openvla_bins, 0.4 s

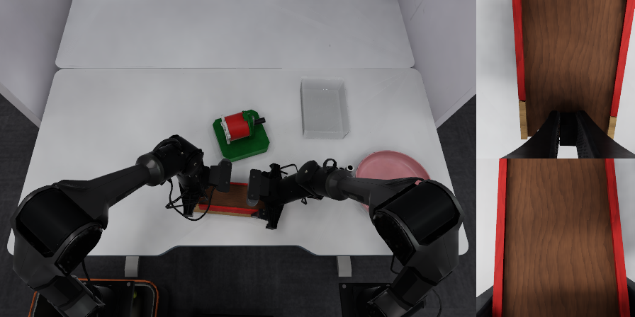R 50 112 869, -50 31 81, 10 -91 41, 72. L -103 83 839, 1 40 92, -9 91 -40, 12. Camera 876, 0 -41 -91

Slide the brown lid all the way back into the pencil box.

128 128 128 128 128 128 169 128 128 128 128 127 129 69
